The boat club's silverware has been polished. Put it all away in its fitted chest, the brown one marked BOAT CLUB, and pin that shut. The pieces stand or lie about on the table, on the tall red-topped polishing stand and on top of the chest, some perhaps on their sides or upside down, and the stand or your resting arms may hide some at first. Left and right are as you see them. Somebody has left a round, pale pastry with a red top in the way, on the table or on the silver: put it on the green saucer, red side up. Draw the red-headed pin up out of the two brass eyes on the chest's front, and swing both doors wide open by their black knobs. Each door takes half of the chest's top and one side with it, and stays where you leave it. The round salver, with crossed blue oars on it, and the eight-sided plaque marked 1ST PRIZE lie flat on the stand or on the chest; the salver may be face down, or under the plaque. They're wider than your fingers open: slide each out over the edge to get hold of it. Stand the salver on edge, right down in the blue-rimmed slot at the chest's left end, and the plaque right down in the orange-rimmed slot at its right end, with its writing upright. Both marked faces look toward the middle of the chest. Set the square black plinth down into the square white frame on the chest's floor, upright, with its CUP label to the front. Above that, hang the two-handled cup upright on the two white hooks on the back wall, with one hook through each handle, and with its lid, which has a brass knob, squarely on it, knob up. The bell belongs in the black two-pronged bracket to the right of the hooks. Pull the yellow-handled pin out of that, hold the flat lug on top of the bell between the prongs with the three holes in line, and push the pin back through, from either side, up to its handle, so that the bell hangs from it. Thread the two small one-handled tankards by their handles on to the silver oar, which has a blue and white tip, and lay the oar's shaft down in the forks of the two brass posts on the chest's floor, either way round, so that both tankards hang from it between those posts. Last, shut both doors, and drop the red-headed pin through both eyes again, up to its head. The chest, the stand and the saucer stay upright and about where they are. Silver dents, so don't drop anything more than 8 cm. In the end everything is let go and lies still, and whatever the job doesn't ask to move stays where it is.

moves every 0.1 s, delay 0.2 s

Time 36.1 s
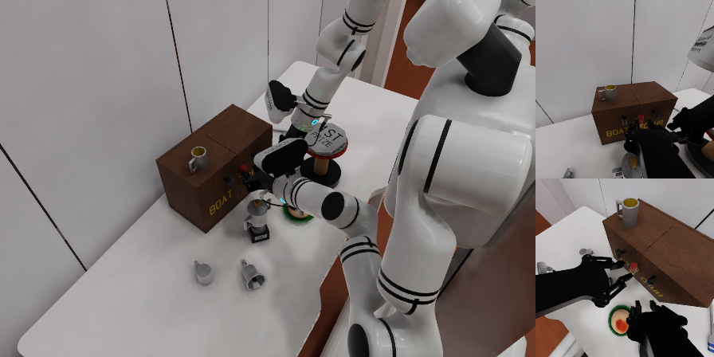C549 R503685421462592494485501599027e546557414 L488675407448550569580500560026e539634297

R494486501500503505500
R496489501500502504500
R496488502500504504500
R495487502500504504500
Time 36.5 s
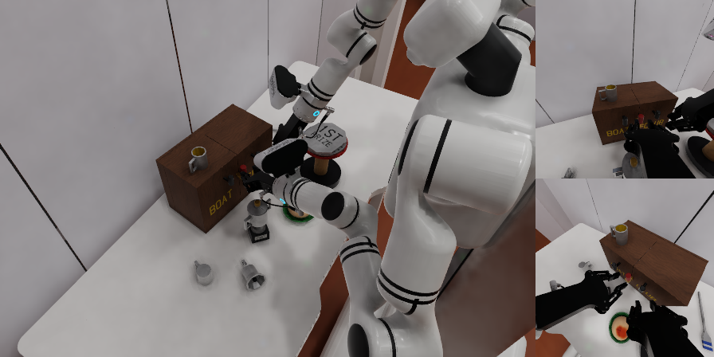C549 R501678422454589496492500600027e548554408 L488675407448550569580500560026e539634297

R496489502500503503500
R497491502500502502500
R496491501500502503500
R496492501500502503500
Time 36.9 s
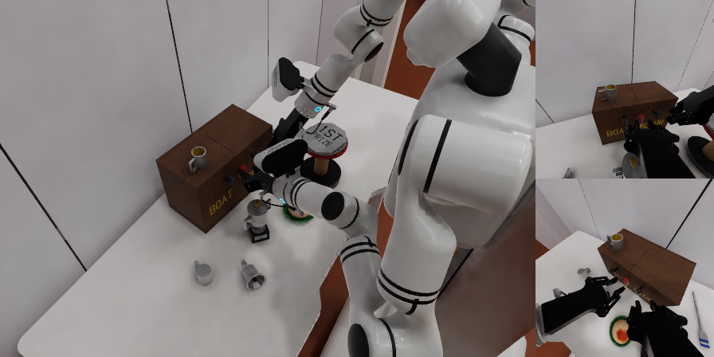C549 R499674423451587498497500600027e550553405 L488675407448550569580500560026e539634297

R497493501501501502500
R497493501501502502500
R498495501
R499498500
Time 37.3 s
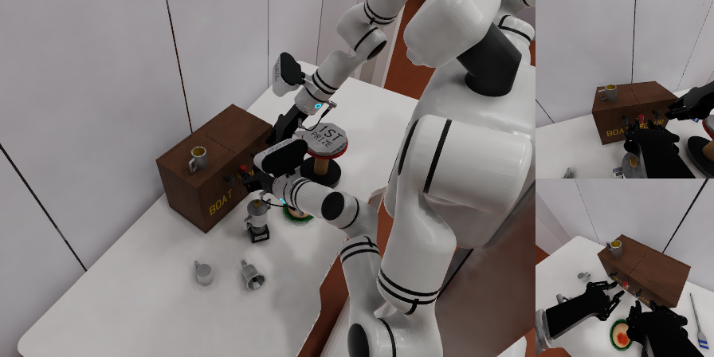C549 R498670423447585500500500600027e551552403 L488675407448550569580500560026e539634297

hold
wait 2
L496504506
L492509512
L493507514
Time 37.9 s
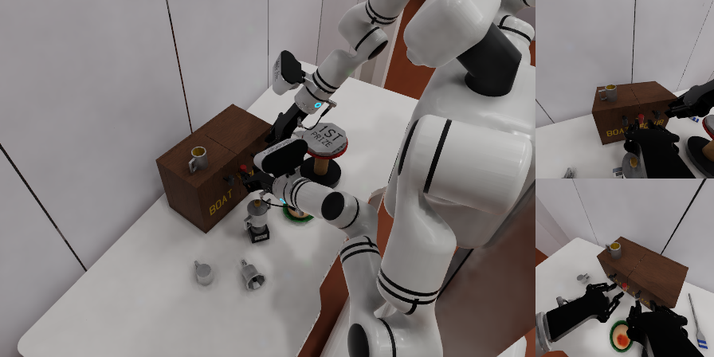C549 R498670423447585500500500600027e551551402 L487676408447550569580501561026e538634298

L494505514
L497502508500501500483
L501500504500501500483
L501499501500500500490
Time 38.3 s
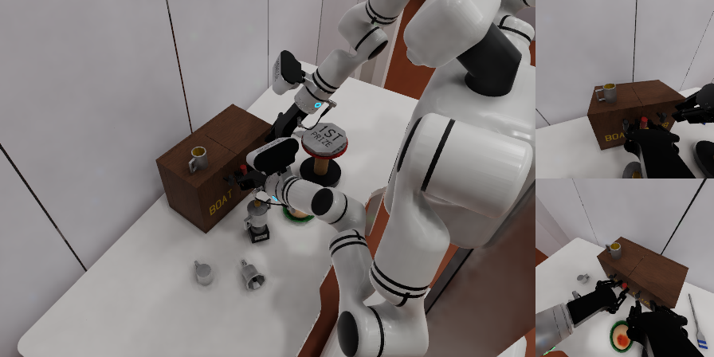C549 R498670423447585500500500600027e551551402 L484679412448550569580500560019e536635302

L501500500500500500494
L501500500500501500494
L501500500500501500494
L501489500
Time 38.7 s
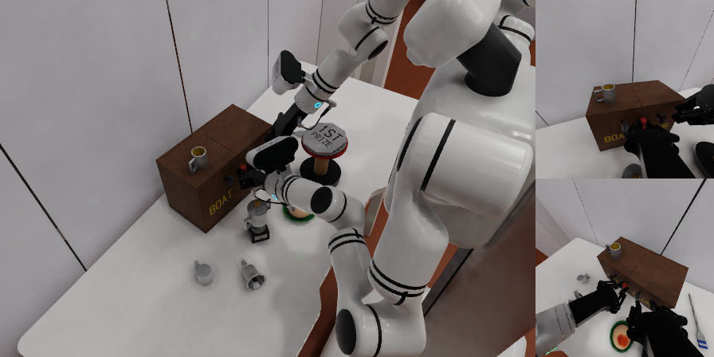C549 R498670423447585500500500600027e551551402 L484679412448550569580500560015e535635302

L501479500
L500476501
L499477500
L497485487e486490487
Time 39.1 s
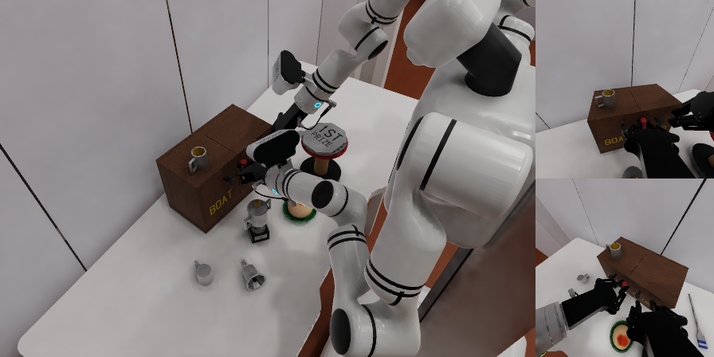C549 R498670423447585500500500600027e551551402 L484672412448550569580500560015e532634301

L495494477e490485476
L494501474
L497500486
L498500488
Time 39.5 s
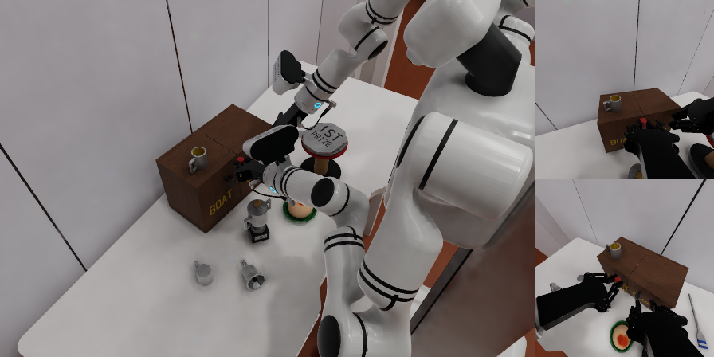C549 R498670423447585500500500600027e551551402 L483668406448550569580500560015e529631296

L498498488
L497500487
L498500490
L499499492
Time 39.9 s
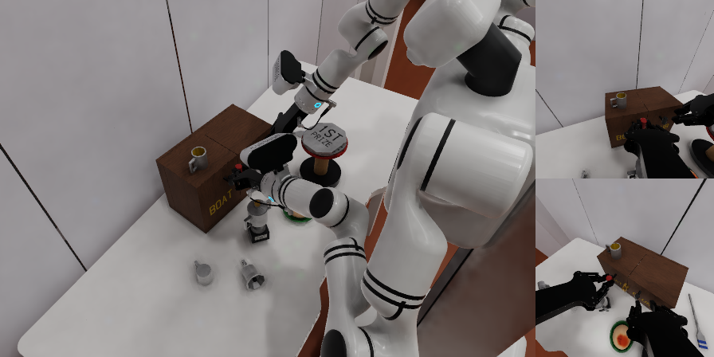C549 R498670423447585500500500600027e551551402 L482668401448550569580501560015e529628291

L499499493
L499499493
L499500492
L499500494
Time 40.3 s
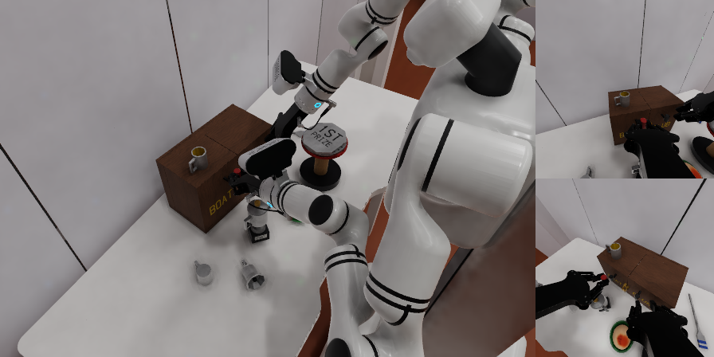C549 R498670423447585500500500600027e551551402 L482667398448550569580501560015e530626288

L499499497
hold
hold
hold
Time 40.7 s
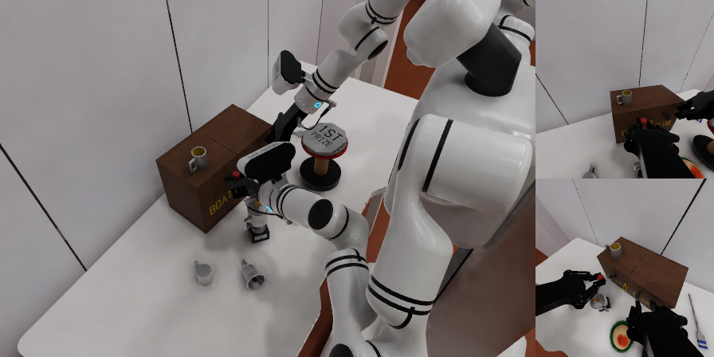C549 R498670423447585500500500600027e551549405 L481667397448550569580501560015e530625286

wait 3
R511489500497495495500
R521478499495490491500
R512480503496494495500
R504485505493495498500
R508487505489492496500
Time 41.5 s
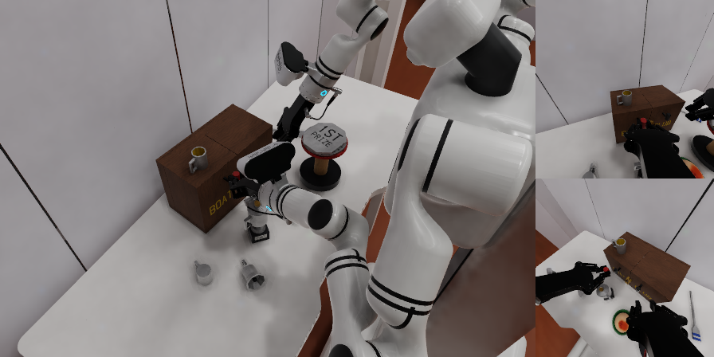C549 R503664423454589492491504600027e553541419 L481667397448550569580500560015e530624286

R493496511491498502500
R477508515494504509500
R484516497500510506500
R491517489508513503500
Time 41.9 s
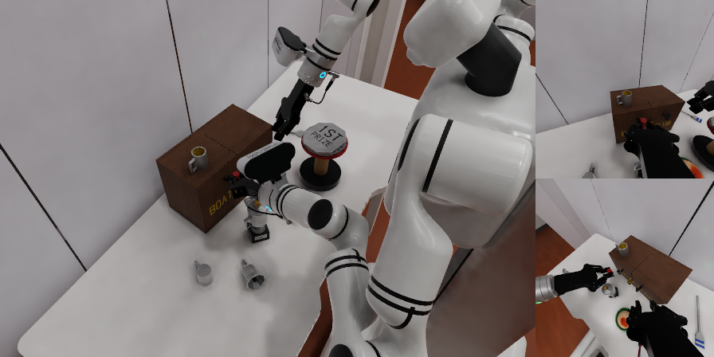C549 R500663425453585479486516598027e553540431 L481667397448550569580500560015e530624286

R492514482511511502500
R494514485513511501500
R493517491508506500500
R491520497503499500500
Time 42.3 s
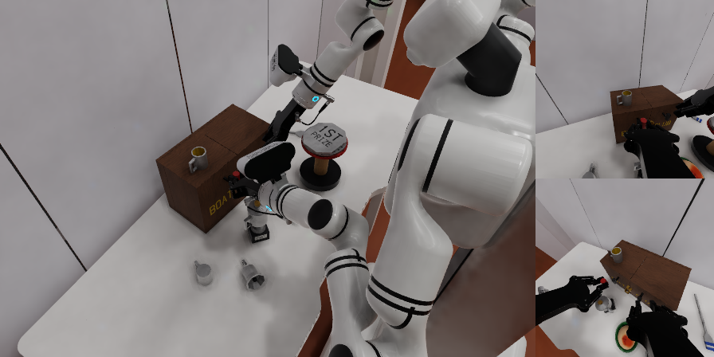C549 R496669421447585501506503600027e550548411 L481667397448550569580500560015e530624286

R496513503e494511505 Le502501500
R498510502
R495509501
R498507501500501499486
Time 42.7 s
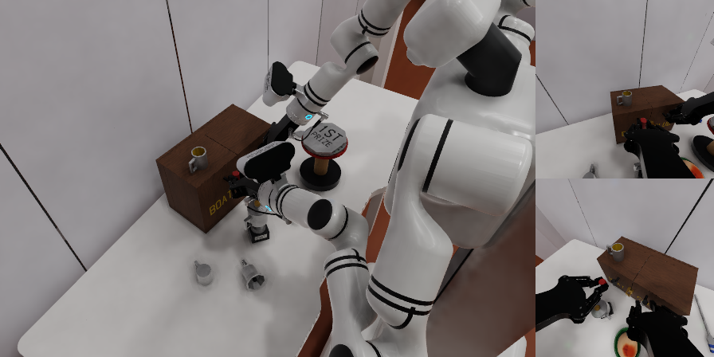C549 R493674420447585503505500600027e550554402 L481667397448550569580501560015e530624286

R501504501500501499486
R501501500500500500492
hold
hold
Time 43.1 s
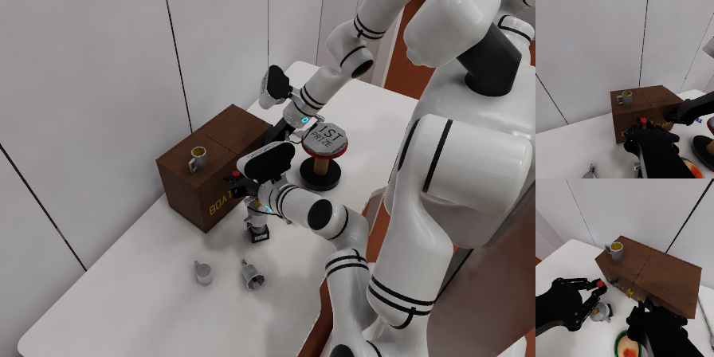C549 R492676420447585503506500600014e549556403 L481667397448550569580501560015e530625286

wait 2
Re499499503 Le500500500
R511500505
R521500510499502500500
R527500517500503500500
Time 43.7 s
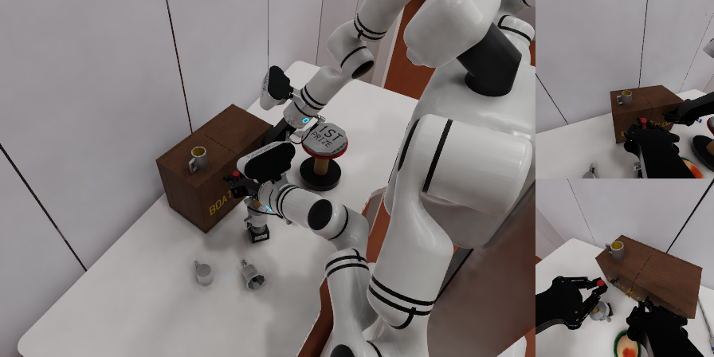C549 R494676420447585502505500600014e549556403 L481667397448550569580500560015e531625286

R529500521501503500500
R519500517
R517500521501503500500
R522500528501503500500
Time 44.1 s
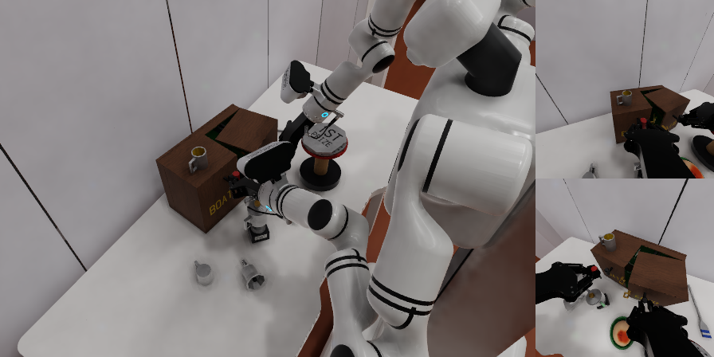C549 R504676425447585503507501600015e549556404 L481667397448550569580500560015e531625286

R518500525501503499500
R515500526501503500500
R515499532501503501500
R512499527501504500500
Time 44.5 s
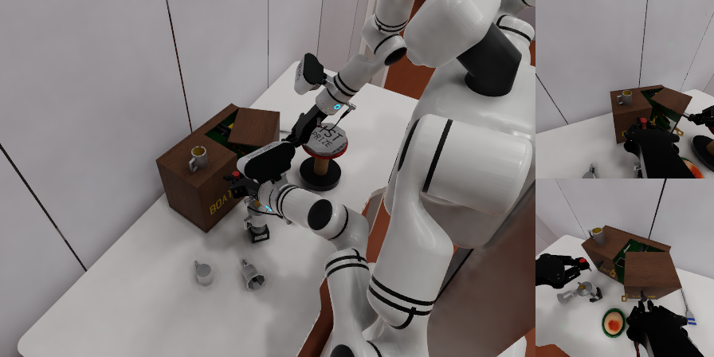C549 R511676433447585504509501600015e547558409 L481667397448550569580500560015e531625286

R508499527501501500500
R508500529500497500500
R509501525
R505500520499493501500
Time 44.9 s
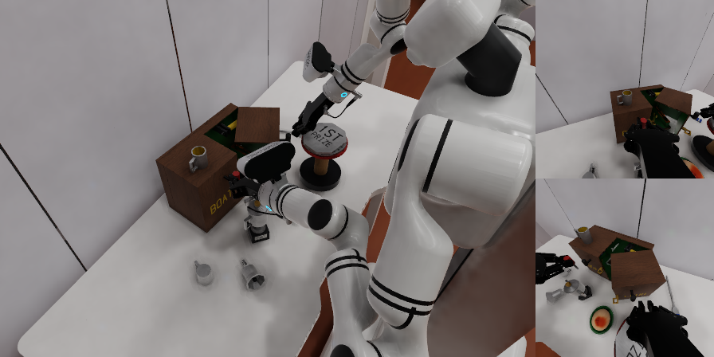C549 R516676446448585506510499599014e545560418 L481667397448550569580500560015e531625286

R502499525500486501500
R503501528500485500500
R500500524500483500500
R499500524500483500500
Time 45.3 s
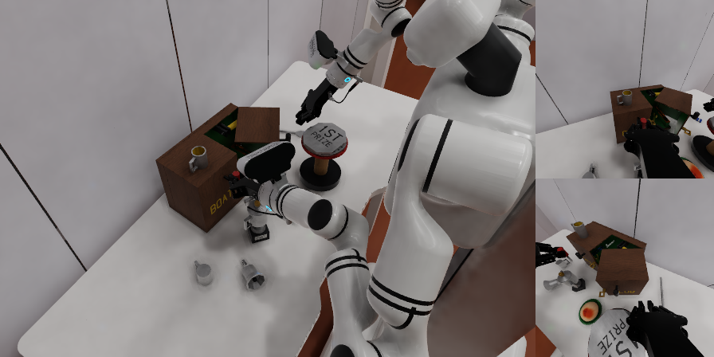C549 R517676456447585497493500600014e544562433 L481667397448550569580500560015e531625286

R498500524500484500500
R500500515500491500511
R501500505500498501511e504500510
R500500500500500501507
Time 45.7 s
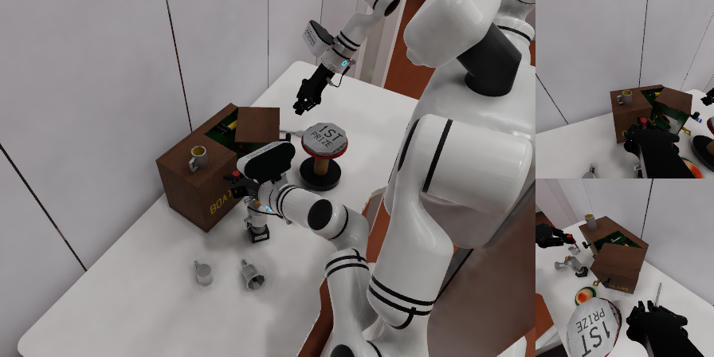C549 R516676464450585486473500596018e546563445 L481667397448550569580500560015e531625286

R499500502
R499500502
hold
hold
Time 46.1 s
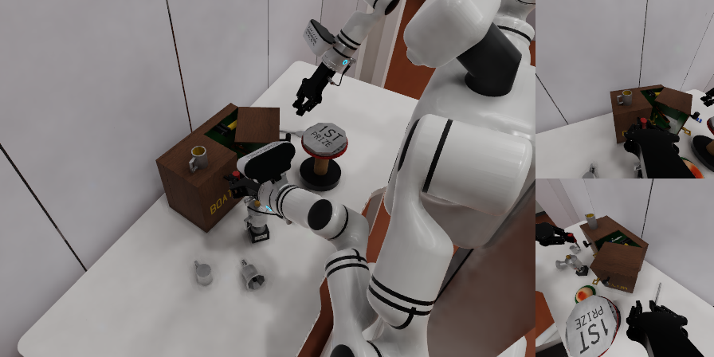C549 R517676464449585486473500596025e547563447 L481667397448550569580500560015e531625286

R506489502
R513478504
R518473507
R520473509500501501500
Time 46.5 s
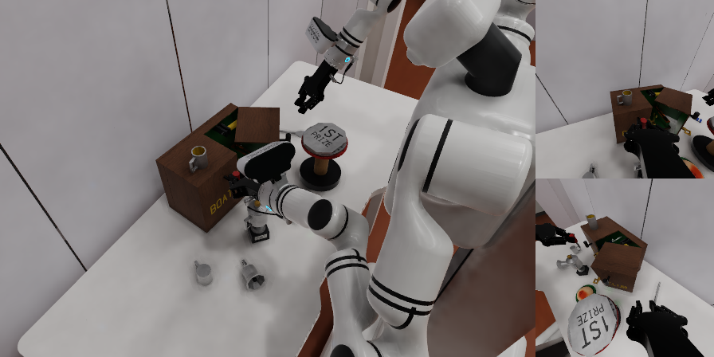C549 R520672465450585486473500596025e548560448 L481667397448550569580500560015e531625286

R522475509500502500500
R511481499502509500508
R501486489504515499508
R493493482505517499496
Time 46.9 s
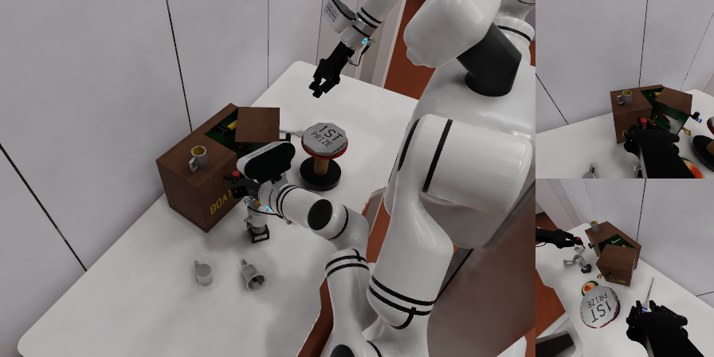C549 R528663468449585491480499598027e550552445 L481667397448550569580500560015e531625286

R489498482505517499493
R490502481505516498495 L502502510
R489502481505516498500 L504503520
R491503480504516500500 L505502526
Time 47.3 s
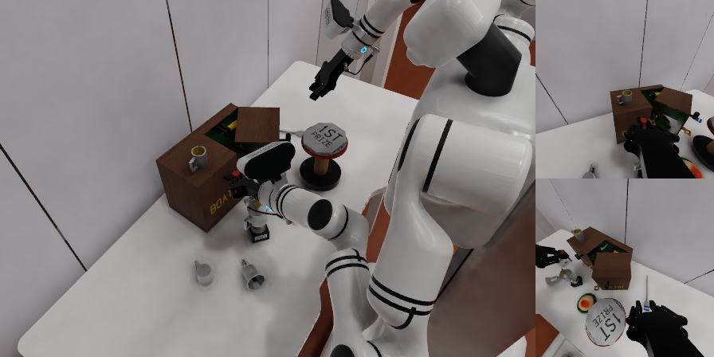C549 R524662460450586509507494600025e549548426 L481668398448550569580501560015e530626288

R493503480504516501500 L504501527
R498502489503509500500e508501468 L503500516e498508516
R498499499e503496496 L502499506e499502505
R500502493500508503500 L501502510
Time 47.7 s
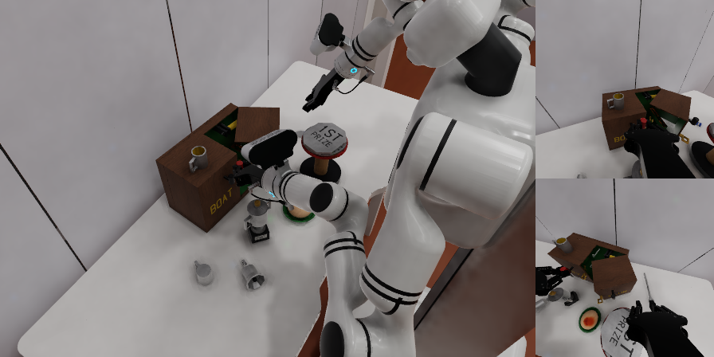C549 R521663452453585522527490596025e551548406 L483668407448550570580500560015e529631296

R500503491499508503500e504504485 L502502511e499505511
R502501498e501499498 L502500506e500502505
R501500502e499496507 Le500500500
Re499495509 Le500500500
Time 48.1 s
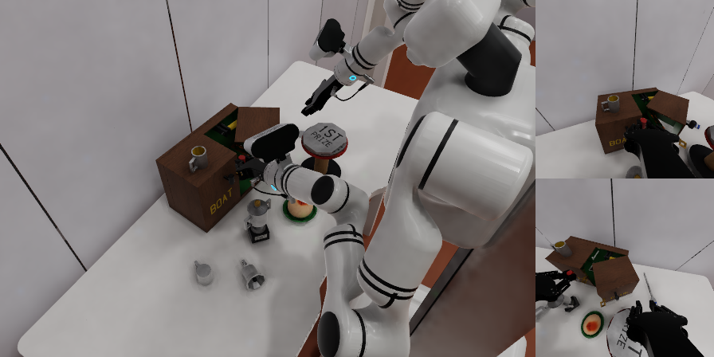C549 R521663450452584525534491594025e552548403 L484668410448550570580500560015e529632299

Re499495509 Le500500500
Re500495509 Le500500500
R501503491500508503500 L502502510
R501503491500508503500e504503486 L502501510e500504510
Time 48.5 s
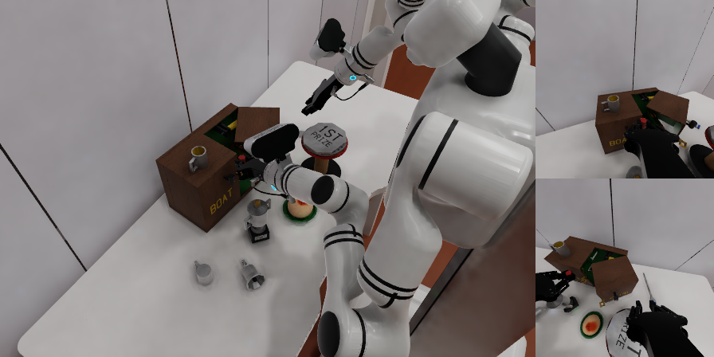C549 R521664451453584525534491594025e552547404 L483668410448550569580500560015e529633300

R500501497e500498502 L502498506e500502504
Re498494511 Le500500500
Re498494512 Le500500500
Re498495512 Le500500500
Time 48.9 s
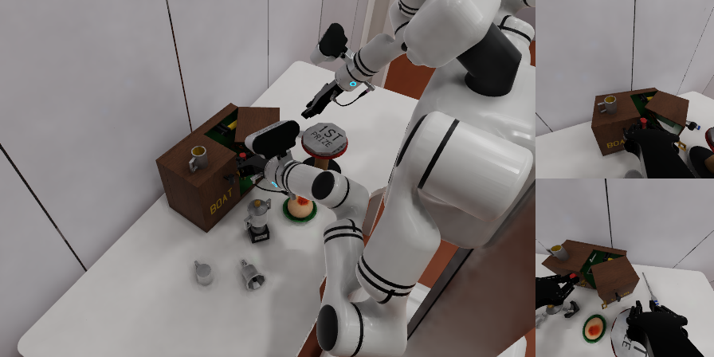C549 R521664448452583529540492591025e552547403 L484669412448550569580501560015e529634302

Re498495512 Le500500500
R503505493499506504500
R503505493499506504500e498508494 Le500500500
R504503499e498501505 Le500500500
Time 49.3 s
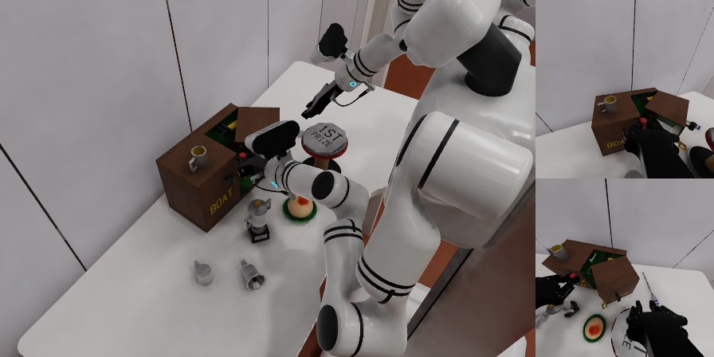C549 R521665447451582529545495589025e552547405 L484669412448550569580501560015e529634302

Re498496512 Le500500500
Re498495514 Le500500500
Re498495514 Le500500500
Re498496514 Le500500500
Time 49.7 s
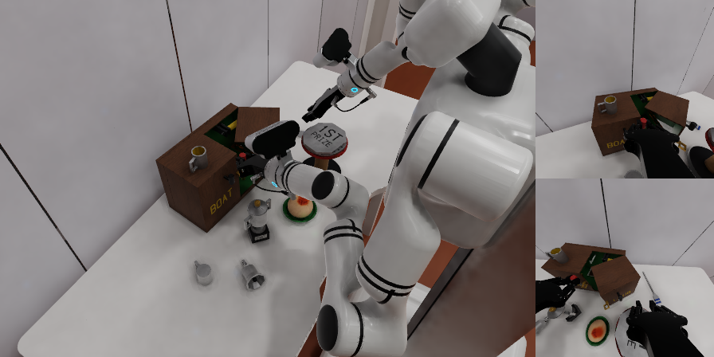C549 R522666446451582530545494589025e551549405 L484669412448550569580500560015e529634302

R503504493499507504500
R503504493498507504500
R504508503501501501500
R501510510501502501500
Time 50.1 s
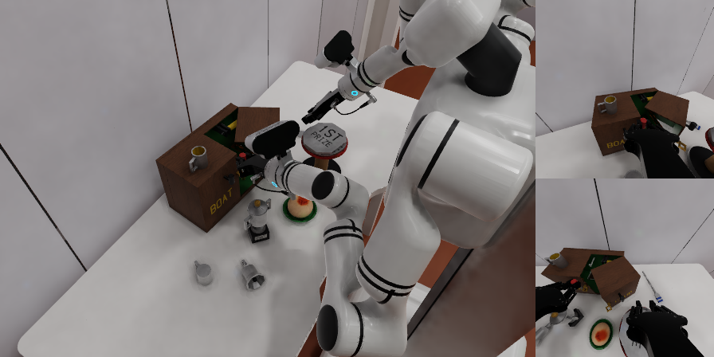C549 R523667444450580531551498586025e550550406 L484669412448550569580500560015e529634302

R503512509
R502509507500501500500
R503507506
R502507505501501500500
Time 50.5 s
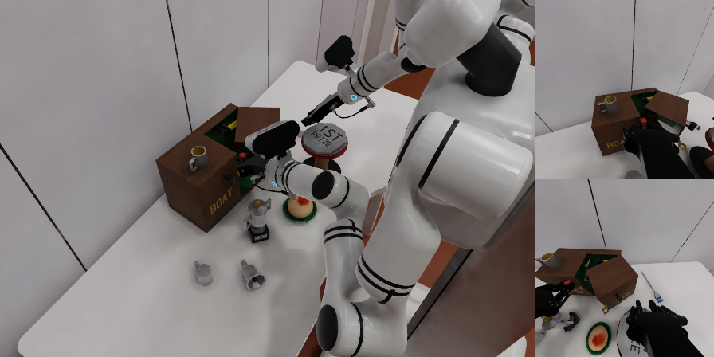C549 R522670448449579533553500585025e548555407 L484669412448550569580500560015e529634302

R501506505
R502506505500501500500
R503506506
R503504504
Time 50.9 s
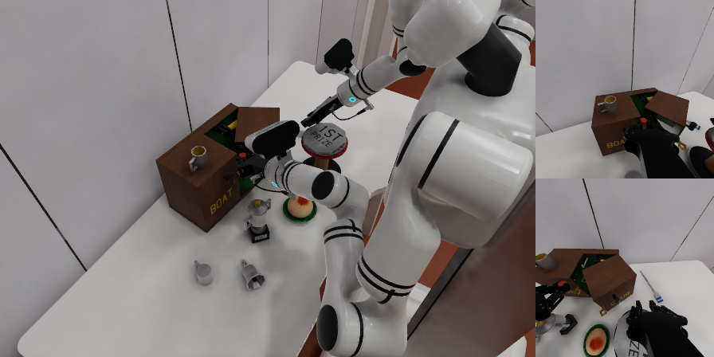C549 R522672449448579533555501584025e546558409 L484669412448550569580500560015e529634302

R502502502
hold
R502500501
R502500502
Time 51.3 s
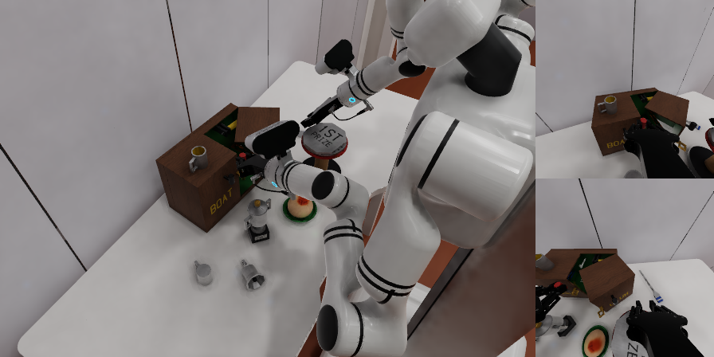C549 R522673450448579533555501584025e546560410 L484669412448550569580500560015e529634302

R502500502
hold
hold
hold
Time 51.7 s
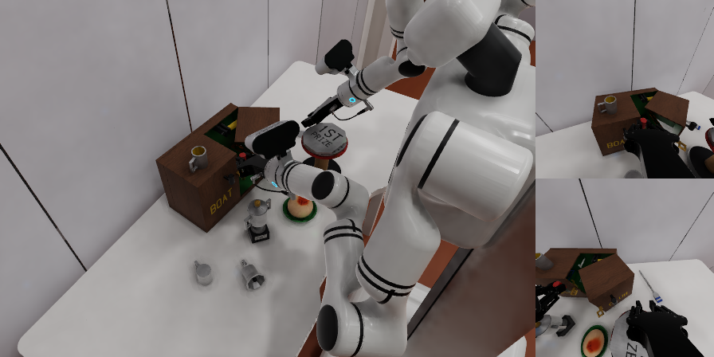C549 R523673450449579533555500584025e546560411 L484669412448550569580500560015e529634302

hold
hold
R491495490500495498500
R483490479500489495500
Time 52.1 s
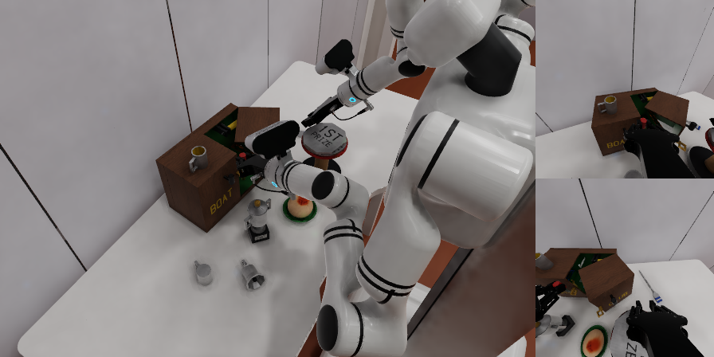C549 R523673450449579533555500584025e546558411 L484669412448550569580500560015e529634302

R476488474499486496510
R478490476499486496510
R483497478497486497500
R487503478495486498494
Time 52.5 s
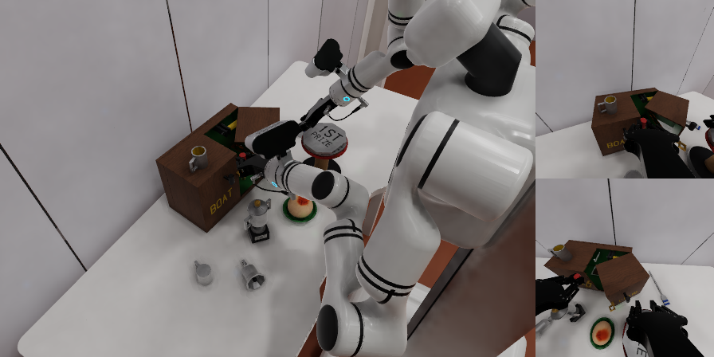C549 R516670441450583524538497592033e548551411 L484669412448550569580500560015e529634302

R490513490497493499493
R488518501
R493517503
R496514502
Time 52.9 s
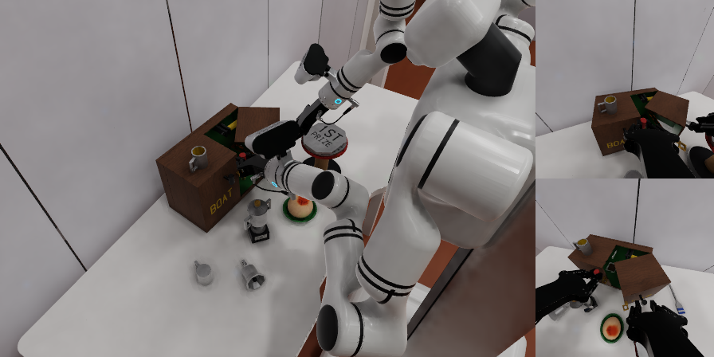C549 R510674436448584514527501596028e547551416 L484669412448550569580500560015e529634302

R498508501500499499482
R501503501500499499482
R501501501500500500490
hold
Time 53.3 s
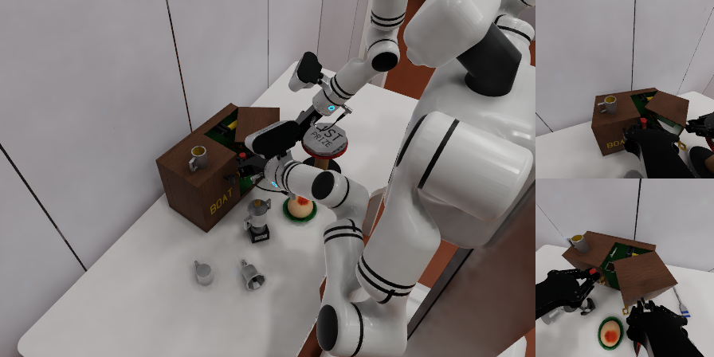C549 R509677436449585514527500596013e546554417 L484669412448550569580500560015e529634302

hold
hold
R506500510500493500500
R511500521500487500500
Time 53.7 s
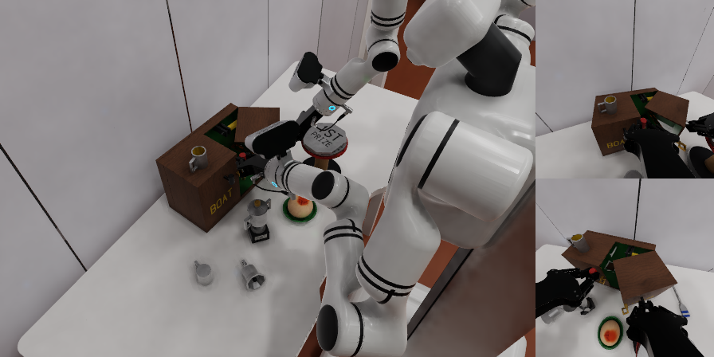C549 R509677436449585514527500596013e546555421 L484669412448550569580500560015e529634302

R514500530500485500500
R513500533500484500500
R509500536500484500500
R506500537500484500500
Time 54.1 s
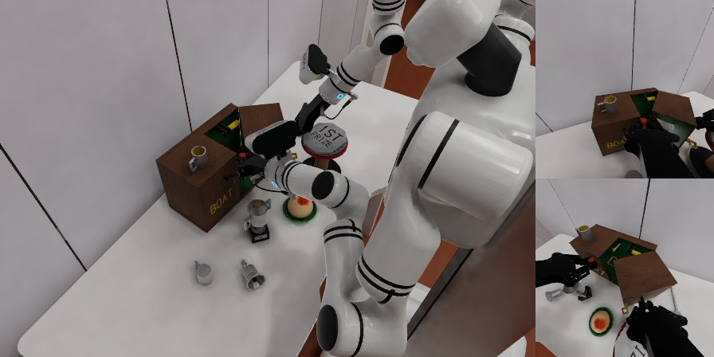C549 R513677445447585501501500600013e547555437 L484669412448550569580500560015e529634302

R503500540500484500500
R500499541501483500500
R500500500500500500500
R500500500500500500506
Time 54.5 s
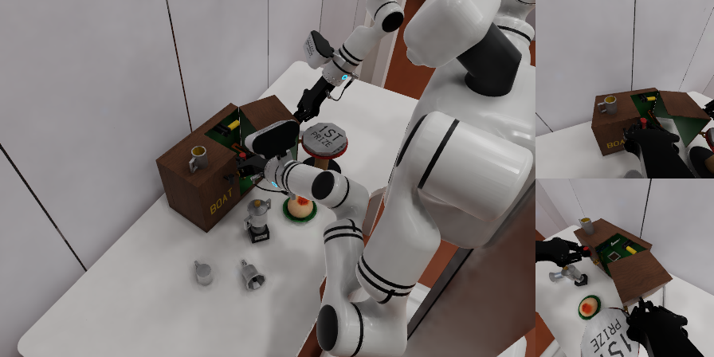C549 R515677452449585487480503598014e552554453 L484669412448550569580500560015e529634302

R499501487497495499500
R500500500500497500500
hold
Re497501495
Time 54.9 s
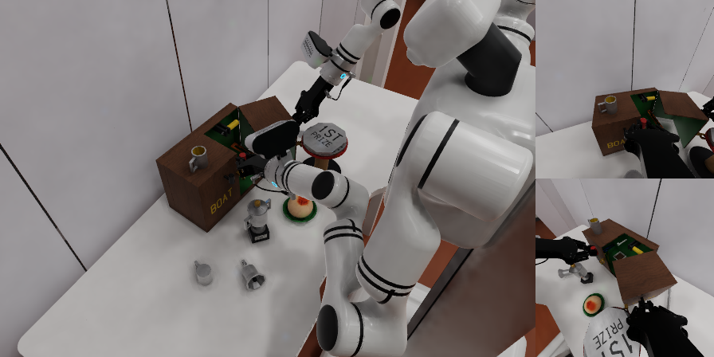C549 R514677452448585488481503598013e554554456 L484669412448550569580500560015e529634302

Re497501495
hold
hold
hold
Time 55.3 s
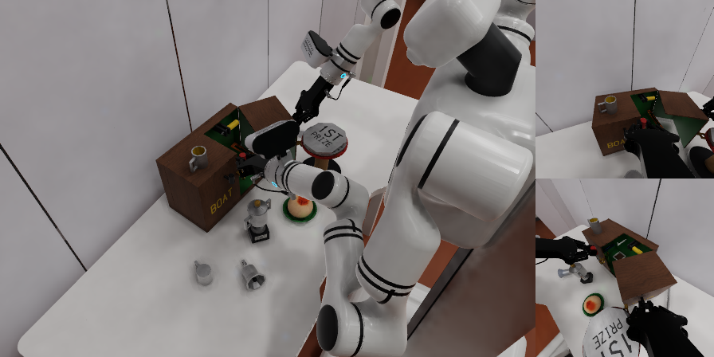C549 R514677453448585488481502598013e553554455 L484669412448550569580500560015e529634302

R500499500501497500514
R500498501503495500500
R500498509502494501496
R501499516500494500488
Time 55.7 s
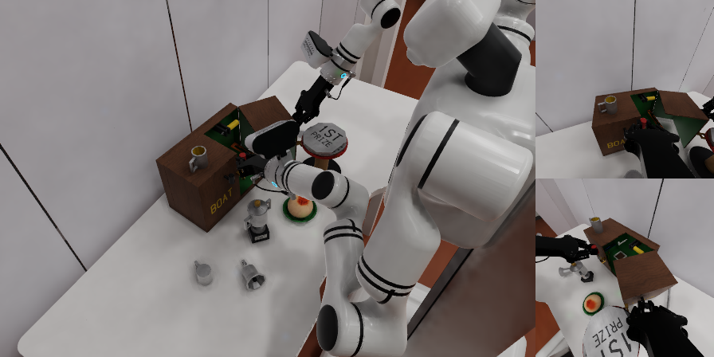C549 R515677453449585487477501597025e554554456 L484669412448550569580500560015e529634302

R502500522500496500492
R501500523501496500500
R499500522501495500500
R498500521501494500500
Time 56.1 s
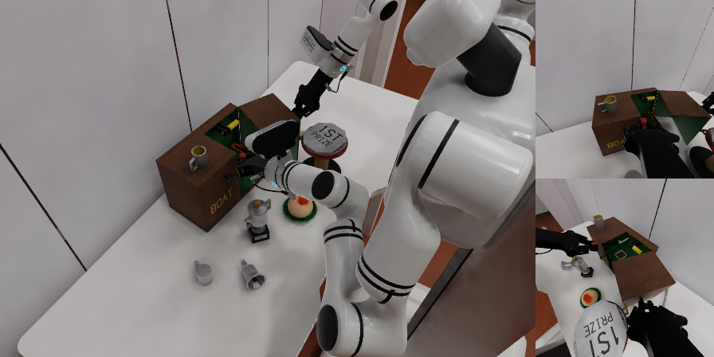C549 R515677459450585483469501595015e556555460 L484669412448550569580500560015e529634302

R497500520500495500500
R496500520500495501500
R498500511500497501511
R500501502500499500511
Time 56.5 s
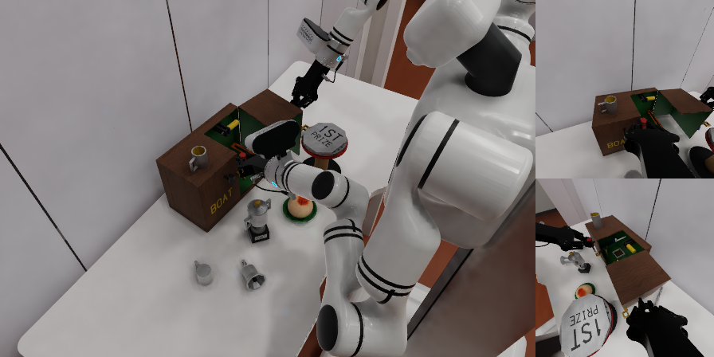C549 R513677468451585480462500592014e558557463 L484669412448550569580500560015e529634302

R501501499500500499507
hold
hold
R501501499
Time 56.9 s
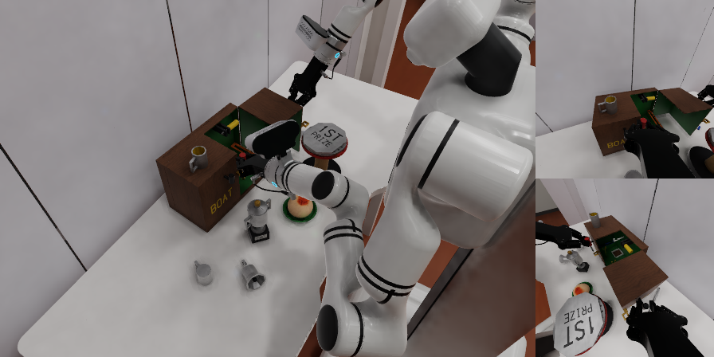C549 R513677469451585480462500592025e558558464 L484669412448550569580500560015e529634302

hold
R507489502
R513477505
R514483500500507502508
